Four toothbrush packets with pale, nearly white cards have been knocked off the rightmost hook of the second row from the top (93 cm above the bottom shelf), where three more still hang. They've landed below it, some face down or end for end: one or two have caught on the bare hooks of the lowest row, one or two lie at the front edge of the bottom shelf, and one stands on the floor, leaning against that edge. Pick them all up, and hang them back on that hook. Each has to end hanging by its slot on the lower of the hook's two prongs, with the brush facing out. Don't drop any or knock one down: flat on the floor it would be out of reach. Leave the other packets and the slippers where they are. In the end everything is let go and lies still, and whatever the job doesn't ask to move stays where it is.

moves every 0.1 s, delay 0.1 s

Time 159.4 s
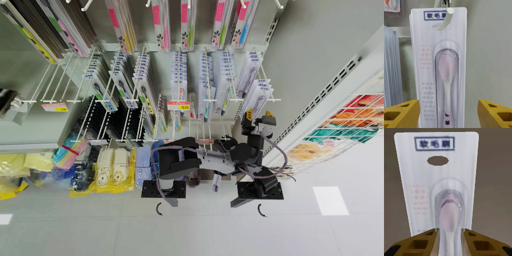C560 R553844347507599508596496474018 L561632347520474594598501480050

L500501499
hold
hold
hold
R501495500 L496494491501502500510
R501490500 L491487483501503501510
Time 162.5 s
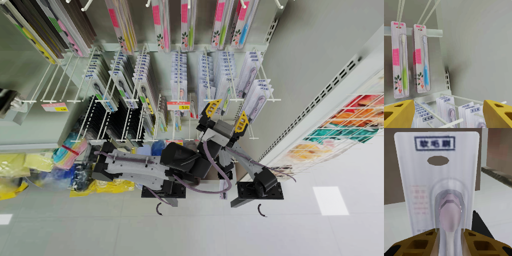C560 R559826333514599501598486490018 L526592322548453574587513452059

R488497508501499504490 L502494499
R494500501 L501496500
R498501499 L499497501
hold
hold
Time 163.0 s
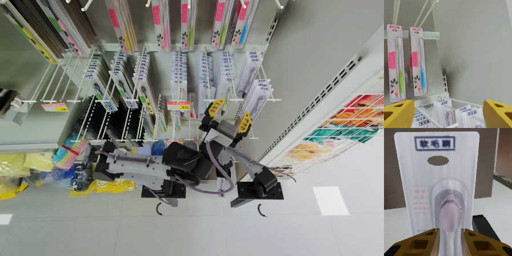C560 R555825336510599502599490491018 L528591321549452573586514451059

hold
R501496494501498500490
R502491486502496500490
R504488480501495499490
R506488480501496499490
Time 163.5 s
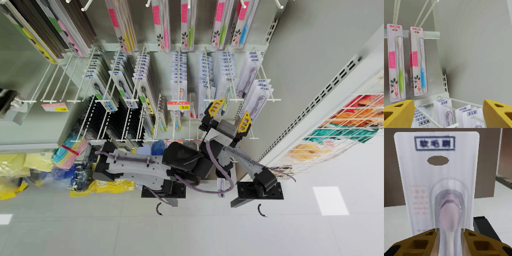C560 R555824334508600505599492493018 L528591321549452573586513451059

R504488486502497499490
R504487488502498499490
R504487489503497499490
R505486488503498499490
R507484485503497498490
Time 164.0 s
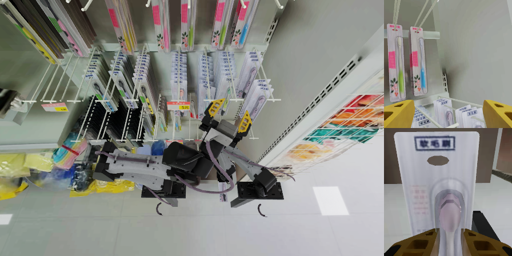C560 R555819328506600508600494501018 L528591321549452573586513451059

R508481483504497498490
R509474479506495500490
R510468476507493500490
R513467475505493499490
R511470475506490500490
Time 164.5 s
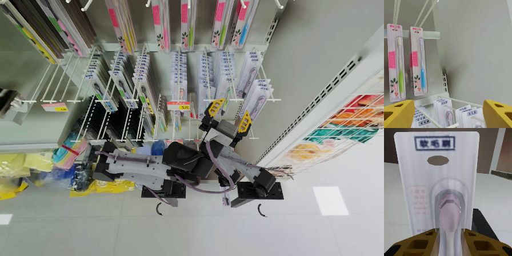C560 R555809320500599516599498512018 L528591321549452573586513451059

R506471477507487502490
R501485478507483501490
R504499478505482499490
R501506484506484499490
R497507490507485499490
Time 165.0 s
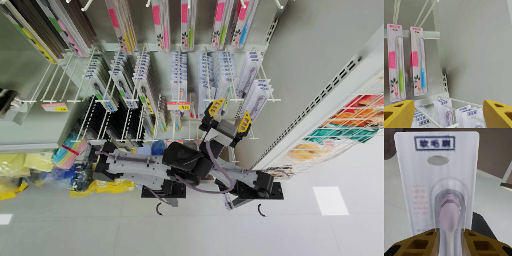C560 R551802311486596523592504538018 L528591321549452573586513451059

R486496500510489500490
R479485507511492500490
R481481510510496500490
R478474510510499499490
R483472508510501495490
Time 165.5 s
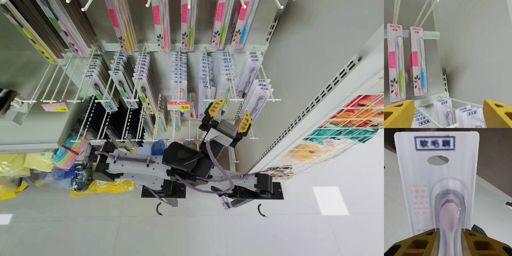C560 R541798310478593529584503554018 L528591321549452573586513451059

R485471507510502495490
R480467508511504497490
R483464507511504497490
R485464506511504497490
R485461506512504499490
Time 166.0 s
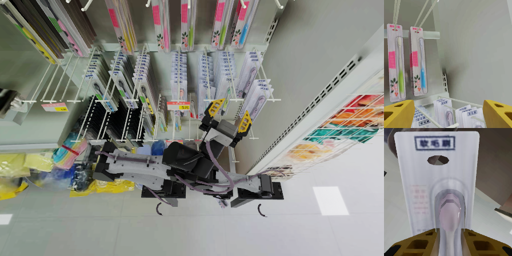C560 R532786310485592537582491557018 L528591321549452573586513451059

R487459504512504499490
R488457504513503500490
R491468505510504501490
R493468506510503503490
R495464505511503502490
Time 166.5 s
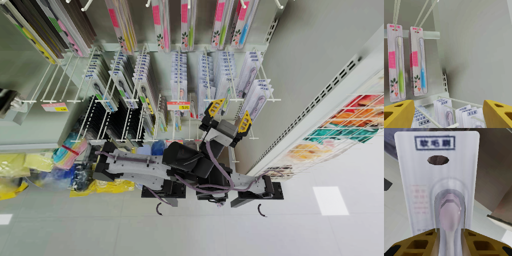C560 R524772309485588545581485556018 L528591321549452573586513451059

R494457503512501502490
R491465504511502504490
R493464505511501505490
R498461506512501505490
R498455505513500506490
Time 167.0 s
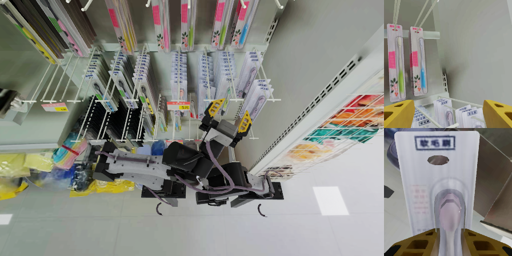C560 R523756308483583554580479556018 L528591321549452573586513451059

R497465506511501505490
R498464507511501506490
R503461509512500506490
R501454508514499508490
R500464508512500507490
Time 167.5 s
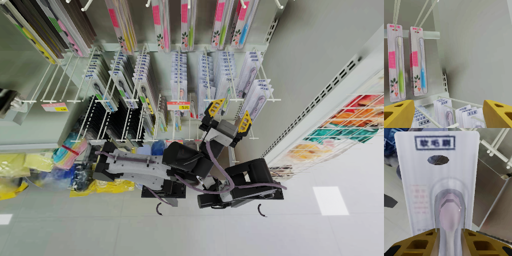C560 R521740308475575561579480558018 L528591321549452573586513451059

R502464510512501507490
R505461513513501506490
R505454513514501508490
R502464511513501507490
R504464513513501507490
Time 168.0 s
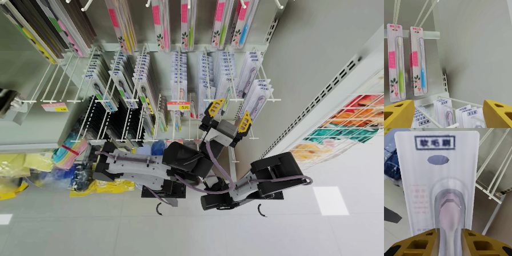C560 R520727309467567567580483557018 L528591322549452573586513451059

R508462515514501505490
R508454516515501507490
R505464513513501505490
R507465514514502504490
R510463514514502503490
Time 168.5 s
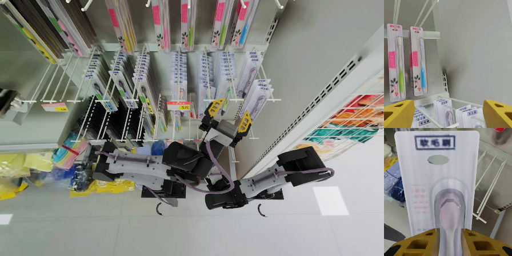C560 R520712312460556573582485556018 L528591322549452573586513451059

R509455515515502506490
R506463512513502506490
R508463513513503504490
R510461514513504503490
R509452514513504506490
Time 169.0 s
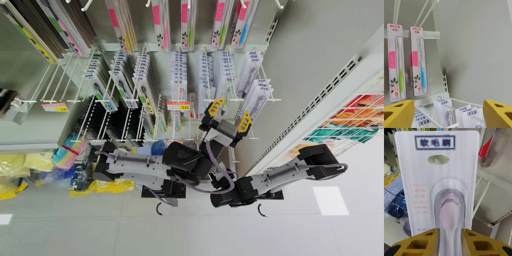C560 R523699316457545579583485554018 L528591322549452573586513451059

R504459512512504506490
R505457512512504506490
R508455513512505505490
R511447515512506507490
R508456512510506506490
